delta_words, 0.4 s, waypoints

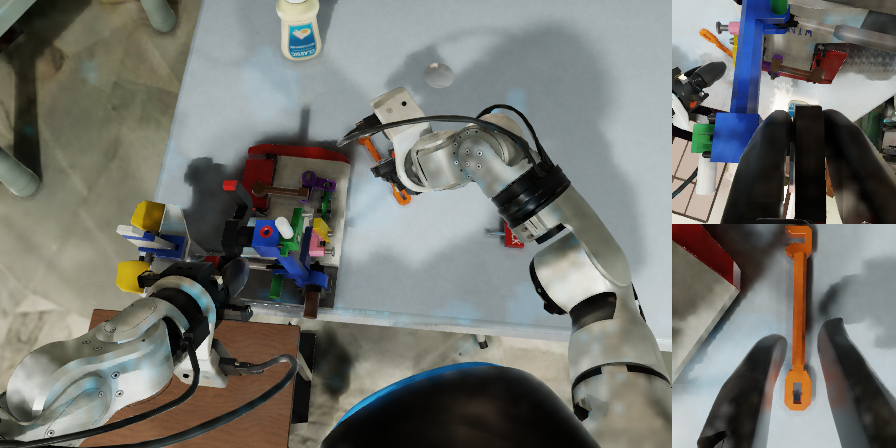R 74 621 314, -25 88 41, 87 2 49, 27. L -106 509 149, 24 73 64, -97 22 11, 12. Camera 661, 0 94 35, 100 0 0

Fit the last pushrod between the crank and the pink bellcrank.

R left 5 down 28 away 15 cw 1 tipright 1 open 1 L right 0 tipaway 0 close 12
